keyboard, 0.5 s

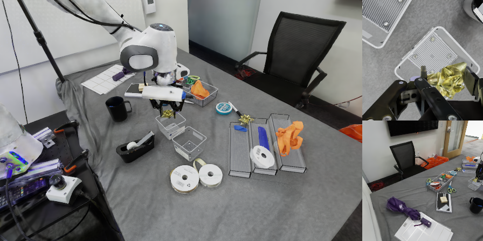R -82 517 602, -4 100 0, -98 -4 19, 53. Camera 624, -4 68 74, 100 5 0

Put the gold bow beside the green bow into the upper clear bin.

> d1 f17
